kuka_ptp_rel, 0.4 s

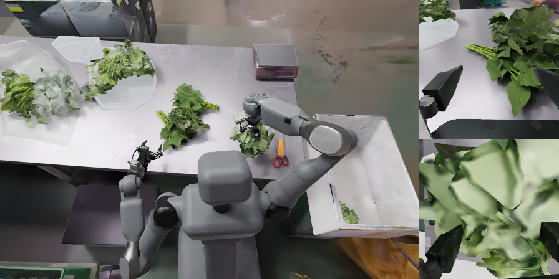R joints -82 -65 57 108 55 -24 -67, 399 -209 191, 4 -16 -99, 97 24 0, 84. L joints 97 -59 -71 -135 -40 34 23, 416 336 131, 92 -25 -29, -26 -96 -2, 88. Camera -182 50 1251, 47 -2 -88, -5 -100 -1

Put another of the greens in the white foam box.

R: PTP_REL {A1 7.45, A2 2.31, A3 -7.51, A4 3.15, A5 1.01, A6 0.21, A7 -1.09}
R: GRIP(78.1)
